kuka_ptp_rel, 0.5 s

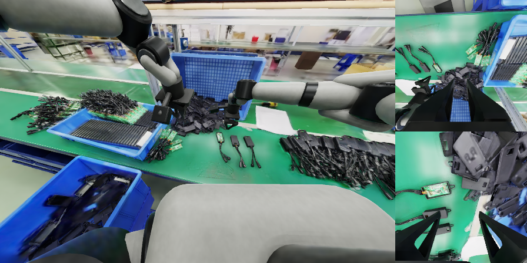R joints -69 38 -70 -103 7 60 -57, 524 -104 80, 13 2 -99, 98 -12 13, 78. L joints -109 59 -88 -107 -24 -61 -50, 381 124 238, 15 -5 -99, 25 97 0, 26. Torso joints 520. Base. Camera 62 61 482, 70 0 -72, 1 -100 0

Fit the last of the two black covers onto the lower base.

R: PTP_REL {A1 1.93, A2 -6.13, A3 2.85, A4 4.95, A5 -0.72, A6 2.87, A7 2.20}
R: GRIP(79.5)
L: GRIP(26.3)
SET_base({forward 0.0, left 0.0, turn_left 0.05})
